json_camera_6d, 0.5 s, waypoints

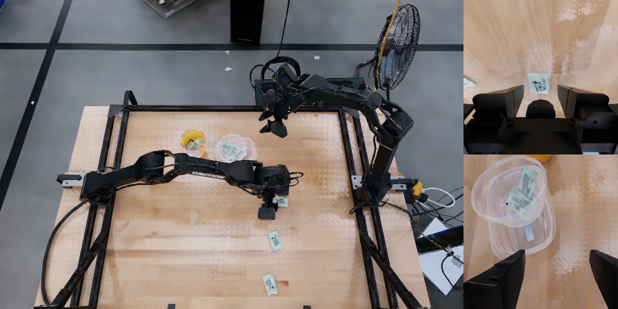R 107 -105 1054, -61 45 65, -2 -83 56, 49. L 158 156 1050, 52 42 74, 14 -90 41, 49. Camera 1039, 0 -42 -91
{"right": {"position": [0.107, -0.105, 1.054], "rotation": [-0.792, -0.328, -0.515, -0.017, -0.831, 0.556], "gripper": 0.049}, "left": {"position": [0.158, 0.156, 1.050], "rotation": [-0.842, 0.107, 0.528, 0.145, -0.899, 0.413], "gripper": 0.049}}

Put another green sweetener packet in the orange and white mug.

{"right": {"position": [0.107, -0.105, 1.054], "rotation": [-0.792, -0.327, -0.516, -0.017, -0.832, 0.554], "gripper": 0.050}, "left": {"position": [0.158, 0.160, 1.060], "rotation": [-0.844, 0.105, 0.526, 0.146, -0.899, 0.412], "gripper": 0.050}}
